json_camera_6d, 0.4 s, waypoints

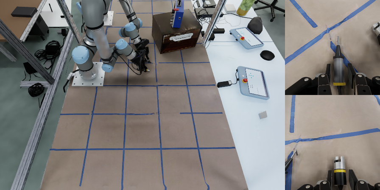R 25 -215 1248, 57 48 67, -15 86 -49, 31. L 36 -313 1304, 45 71 54, -63 68 -38, 32. Camera 1006, 0 -49 -87
{"right": {"position": [0.025, -0.215, 1.248], "rotation": [0.808, -0.178, -0.562, -0.150, 0.860, -0.488], "gripper": 0.031}, "left": {"position": [0.036, -0.313, 1.304], "rotation": [0.638, 0.170, -0.751, -0.627, 0.681, -0.378], "gripper": 0.032}}

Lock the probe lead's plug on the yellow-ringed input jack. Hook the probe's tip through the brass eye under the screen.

{"right": {"position": [0.026, -0.215, 1.248], "rotation": [0.811, -0.179, -0.557, -0.144, 0.862, -0.486], "gripper": 0.000}, "left": {"position": [0.037, -0.313, 1.304], "rotation": [0.635, 0.168, -0.754, -0.627, 0.682, -0.376], "gripper": 0.000}}
